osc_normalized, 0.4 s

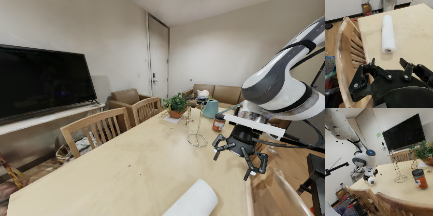R 405 195 112, -3 68 -73, 100 -1 -5, 88. Camera 370 512 438, 74 -56 -37, -60 -80 -1

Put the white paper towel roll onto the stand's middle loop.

[0.021, 0.051, -0.055, 0.043, 0.003, -0.047, -1.00]
